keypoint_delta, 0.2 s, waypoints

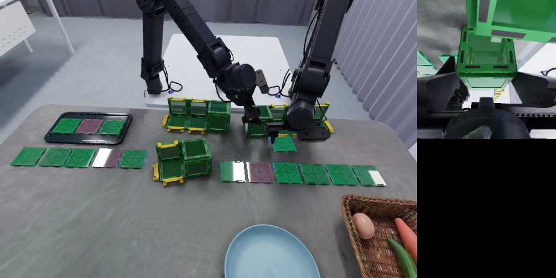R 171 482 575, 67 74 4, -6 0 100, 81. L 268 537 500, 0 100 2, 100 0 6, 86. Camera 560, 1 73 69, 100 -1 0

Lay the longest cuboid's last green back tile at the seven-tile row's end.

R500500500498500530502500469 L494503500504500498495499495
